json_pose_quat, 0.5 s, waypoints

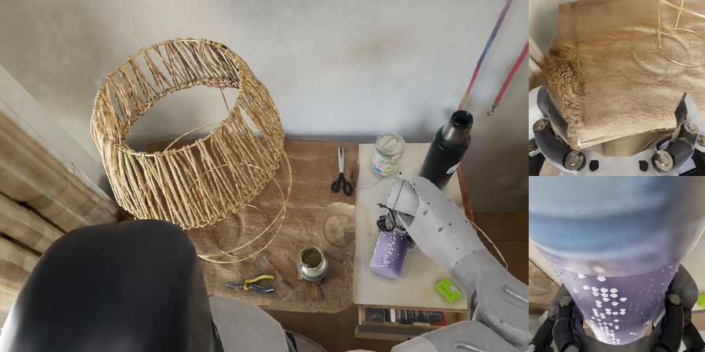R 412 -394 28, 3 -1 -100, -34 -94 0, 81. L 247 343 140, 93 -25 -28, -25 -97 4, 126. Camera 2 -198 1086, 49 16 -86, 8 -99 -14
{"right": {"position": [0.412, -0.394, 0.028], "rotation": [0.002, 0.985, -0.174, 0.014], "gripper": 0.081}, "left": {"position": [0.247, 0.343, 0.140], "rotation": [0.093, 0.795, -0.089, 0.592], "gripper": 0.126}}

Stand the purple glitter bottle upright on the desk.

{"right": {"position": [0.410, -0.395, 0.076], "rotation": [-0.006, 0.984, -0.146, 0.098], "gripper": 0.040}}
